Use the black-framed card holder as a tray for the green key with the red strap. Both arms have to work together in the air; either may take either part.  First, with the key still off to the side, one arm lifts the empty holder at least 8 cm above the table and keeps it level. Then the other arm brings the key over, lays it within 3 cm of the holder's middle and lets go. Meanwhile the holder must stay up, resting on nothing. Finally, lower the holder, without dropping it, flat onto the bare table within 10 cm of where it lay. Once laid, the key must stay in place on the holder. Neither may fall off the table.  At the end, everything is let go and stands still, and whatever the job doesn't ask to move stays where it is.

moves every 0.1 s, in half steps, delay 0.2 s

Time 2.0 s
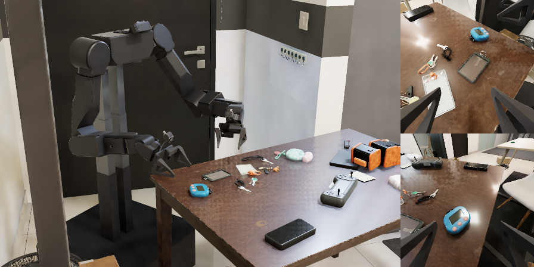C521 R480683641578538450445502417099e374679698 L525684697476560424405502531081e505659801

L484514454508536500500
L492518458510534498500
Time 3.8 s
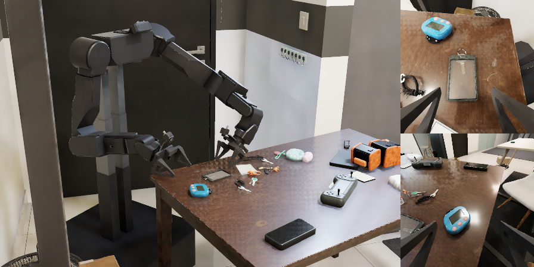C521 R480683641578538450445502417099e374679698 L518694684441570459441499581081e524626762

L502498494
L500498496
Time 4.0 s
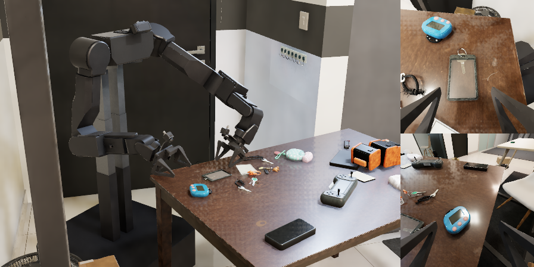C521 R480683641578538450445502417099e374679698 L519694684442570459441499581081e524626761

hold
hold
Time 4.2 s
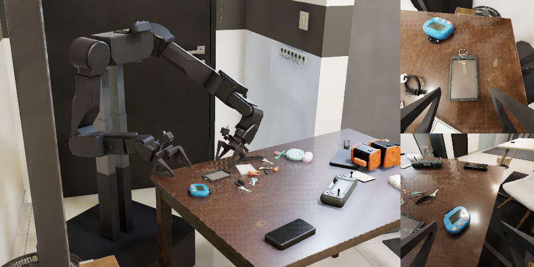C521 R480683641578538450445502417099e374679698 L519694683442570459442499581081e524626761

hold
L500512494498498498500
L498526490
L492542494
